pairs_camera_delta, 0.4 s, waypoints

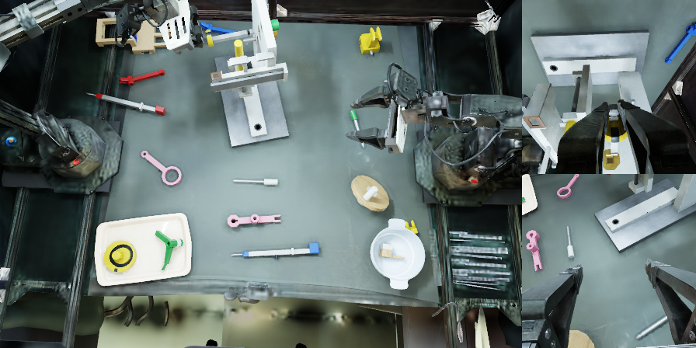R 193 -114 840, -85 0 52, 22 -90 37, 64. L -130 -281 845, 26 22 94, -21 -94 27, 10. Camera 972, -1 -27 -96

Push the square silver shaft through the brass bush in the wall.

R: position x=+0 y=+0 z=+0 rotation rx=+0.0 ry=-0.1 rz=+0.0 | L: position x=+7 y=+1 z=-6 rotation rx=+0.4 ry=+0.7 rz=+0.6 grip=-10
